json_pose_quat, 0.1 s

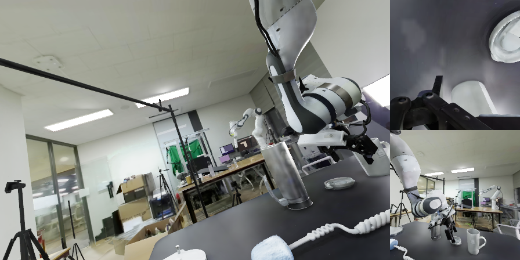R 600 -84 86, 27 -30 -91, 94 29 19, 89. Camera 21 411 263, 98 -3 21, 5 -94 -34
{"arm": {"position": [0.600, -0.084, 0.086], "rotation": [0.203, 0.596, 0.776, -0.037], "gripper": 0.089}}

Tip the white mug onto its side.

{"arm": {"position": [0.602, -0.096, 0.086], "rotation": [0.294, 0.525, 0.792, -0.102]}}
